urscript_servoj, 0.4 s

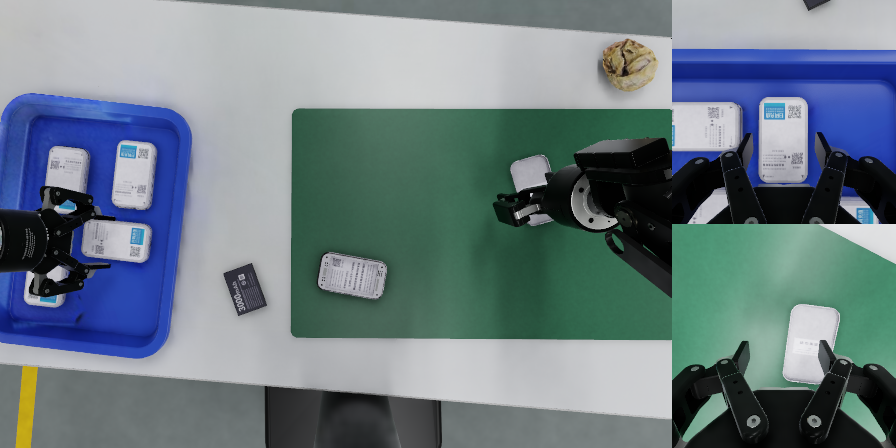R joints 61 -18 -23 49 -75 30 0, 375 -236 51, 14 8 -99, 44 -90 -1, 74. L joints -60 30 58 -40 -59 -35 29, 274 376 47, -2 -34 -94, -100 7 0, 67. Camera 307 31 695, 1 1 -100, 4 -100 -1
servoj([1.0656, -0.3180, -0.3981, 0.8600, -1.3050, 0.5163, -0.0040]) # right
rq_move(40) # right
servoj([-1.0410, 0.5152, 1.0088, -0.7058, -1.0231, -0.6108, 0.5056]) # left
rq_move(61) # left

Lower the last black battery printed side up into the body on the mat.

servoj([1.0842, -0.3592, -0.4139, 0.8223, -1.2066, 0.5209, -0.0135]) # right
rq_move(38) # right
servoj([-1.0413, 0.5152, 1.0088, -0.7050, -1.0231, -0.6108, 0.5063]) # left
rq_move(63) # left
